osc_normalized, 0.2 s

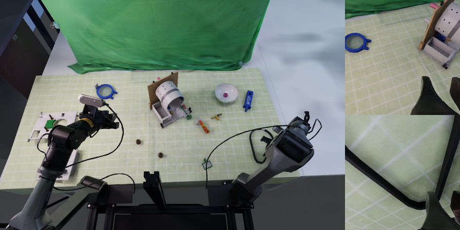R 161 -460 36, -22 18 -96, -60 -80 -2, 22. L 226 223 288, 69 -25 -68, -31 -95 4, 27. Camera -136 -10 934, 49 0 -87, 1 -100 0

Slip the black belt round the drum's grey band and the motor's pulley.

[-0.003, 0.007, -0.029, -0.003, 0.005, -0.005, 0.55, 0.001, -0.001, -0.002, 0.000, 0.000, 0.000, 0.46]
